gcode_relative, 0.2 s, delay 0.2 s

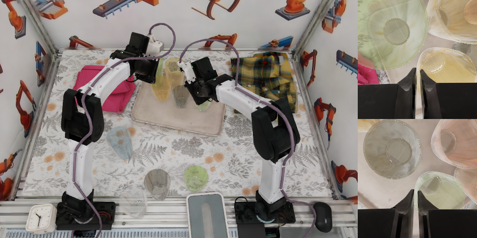R 424 -82 87, 51 29 -81, 59 -81 8, 4. L 500 90 110, 49 -36 -80, -47 -88 11, 5. Camera -166 -4 960, 49 -1 -87, 0 -100 1

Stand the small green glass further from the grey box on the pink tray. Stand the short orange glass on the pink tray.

T1 G91 G1 X0.3 Y0.2 Z0.3 A0.1 B-0.1 C0.0 S0.0
T2 G91 G1 X0.1 Y-0.1 Z0.9 A0.0 B-0.2 C-0.1 S0.0
